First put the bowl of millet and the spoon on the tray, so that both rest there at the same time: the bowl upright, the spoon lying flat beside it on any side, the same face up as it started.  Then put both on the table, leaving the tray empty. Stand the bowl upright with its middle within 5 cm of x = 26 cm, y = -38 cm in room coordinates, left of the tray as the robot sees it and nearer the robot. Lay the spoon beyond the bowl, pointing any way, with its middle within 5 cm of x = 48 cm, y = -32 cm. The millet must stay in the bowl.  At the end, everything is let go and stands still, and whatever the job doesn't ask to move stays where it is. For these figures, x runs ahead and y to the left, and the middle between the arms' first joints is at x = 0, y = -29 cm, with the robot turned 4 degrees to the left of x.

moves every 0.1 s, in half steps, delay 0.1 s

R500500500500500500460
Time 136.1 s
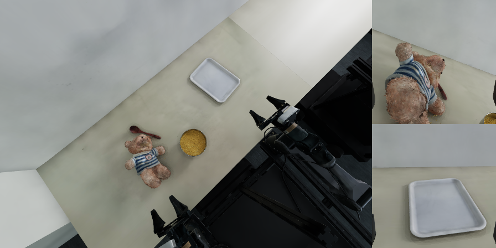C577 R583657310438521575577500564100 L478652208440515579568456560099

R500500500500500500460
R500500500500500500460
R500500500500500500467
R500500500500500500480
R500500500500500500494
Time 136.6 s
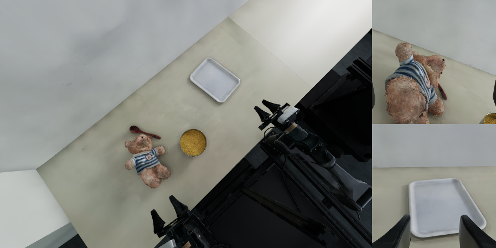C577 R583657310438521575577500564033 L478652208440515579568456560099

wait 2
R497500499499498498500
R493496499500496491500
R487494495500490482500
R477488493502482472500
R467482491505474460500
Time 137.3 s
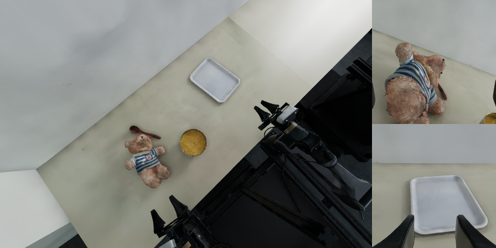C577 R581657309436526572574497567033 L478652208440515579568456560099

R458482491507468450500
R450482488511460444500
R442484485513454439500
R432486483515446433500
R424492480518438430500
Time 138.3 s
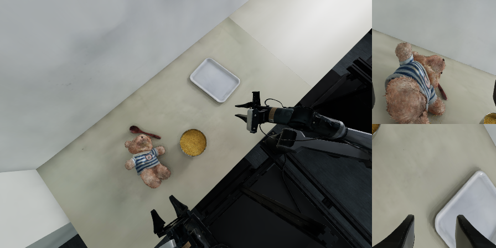C577 R552654300441576528477451584033 L478652208440515579568456560099

R409538432518410440500
R415544427516412444500
R424548423516412448500
R434550421514416454500
R446552422511422457500
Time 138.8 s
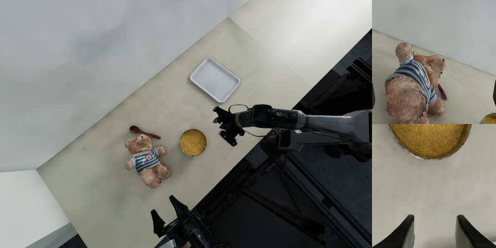C577 R533664286465593507417466544033 L478652208440515579568456560099

R456550426507430463500
R466546432505438469500
R475540441503448474500
R483530455503460479500
R493520470502474486500
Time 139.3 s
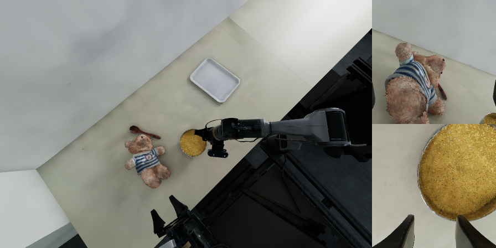C577 R524673274483599500401483504033 L478652208440515579568456560099

R499510483500486491500
R500502491500492496500
R500500496
R500500496
R500500496
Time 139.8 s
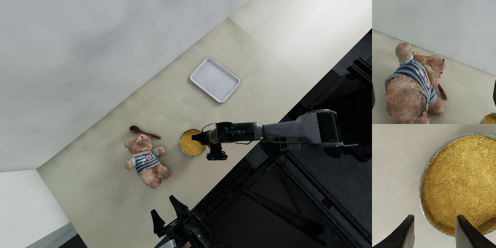C577 R524674272486599500401486498033 L478652208440515579568456560099

R500500496
R500500496
R500500496
hold
hold
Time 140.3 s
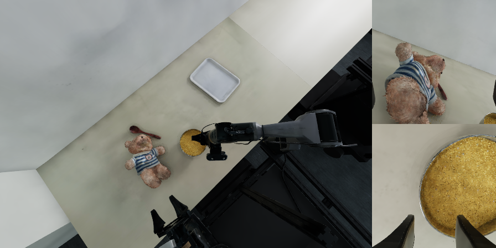C577 R524674272487599500401487498033 L478652208440515579568456560099

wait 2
R502512499
R504524498
R505546496
R507562497
R503552496
R499544498
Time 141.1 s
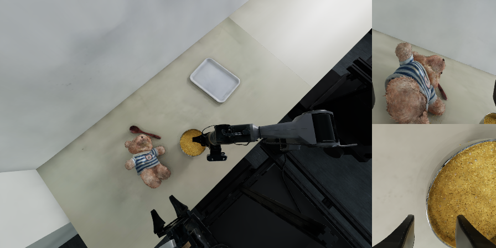C577 R526682271489599499401489497033 L478652208440515579568456560099

R497538499
R498538501
R500534500
R500528500
R500524500
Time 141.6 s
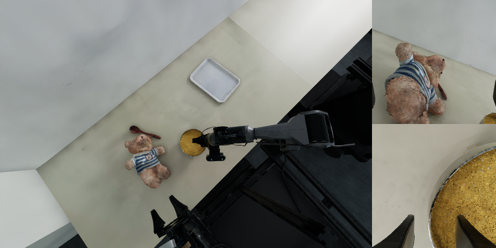C577 R526688271489599499401489497033 L478652208440515579568456560099

R498522501
R501524502
R501524502
R501520502
R501514502
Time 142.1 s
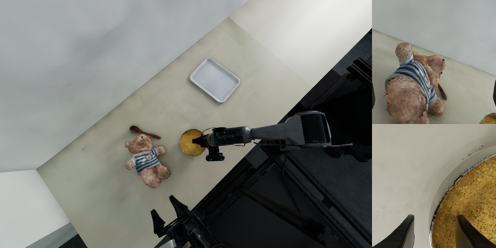C577 R526691271489599499401489496033 L478652208440515579568456560099

R501508502
R501506502
R501506502
R501506502
R501506502
R501506502
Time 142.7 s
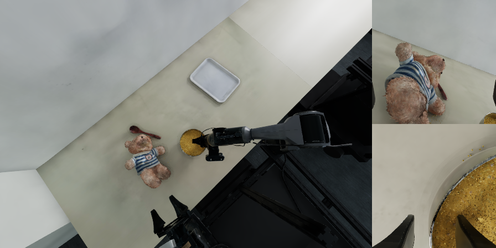C577 R525692271488599499401488496033 L478652208440515579568456560099

hold
hold
hold
hold
R501500502500500500467
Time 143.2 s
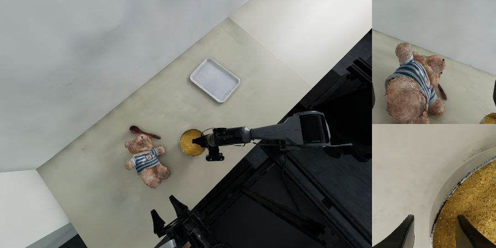C577 R526692271488599499401488497033 L478652208440515579568456560099

R500500500500500500467
R503500501499500498482
R500500500500500500495
R500500500500500500495
R500500500500500500495
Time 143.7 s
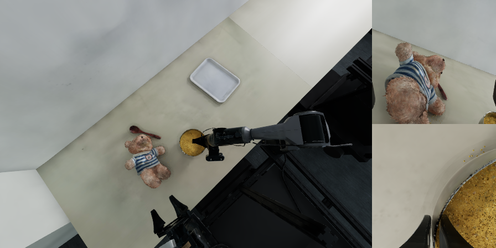C577 R526692271488599499401488497006 L478652208440515579568456560099

R493486499
R487472500
R487446506500504500495
R487420510499506503495
R490416536501512506495
R488418563500518513495
R486424573501520515495
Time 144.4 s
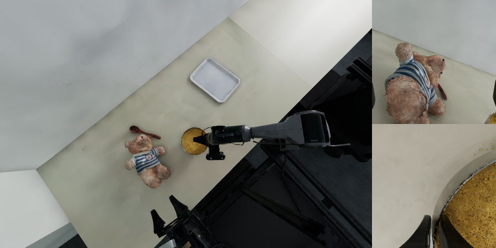C577 R528687275495600500400495502006 L478652208440515579568456560099

R489438580501520515495
R493448583502518514495
R494452582502516514495
R496456586502518514495
R497458588502520514495
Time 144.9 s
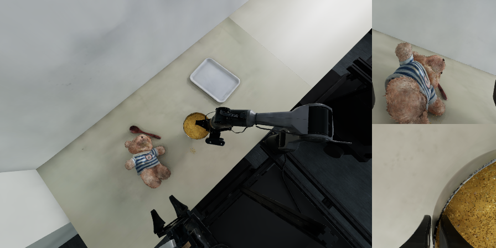C577 R531684291495600500402495517006 L478652208440515579568456560099

R495458584502520514495
R496458586504520514495
R495458588504522514495
R495462588504522514495
R496466590506522513495
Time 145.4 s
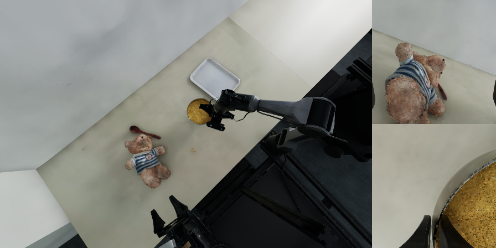C577 R535683308494600501406494534006 L478652208440515579568456560099

R497468592505522511495
R498466589505522511495
R499466591505522511495
R498464594507522510495
R499464591507522510495
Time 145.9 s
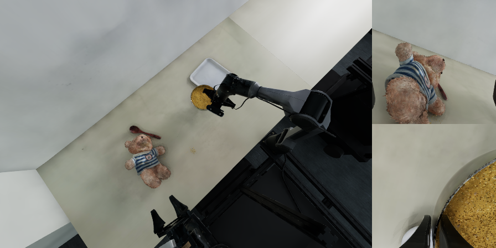C577 R538683324495600502414494550006 L478652208440515579568456560099

R500464595507522510495
R501464597507524510495
R502464594507522510495
R502462594509522509495
R503462596509524509495
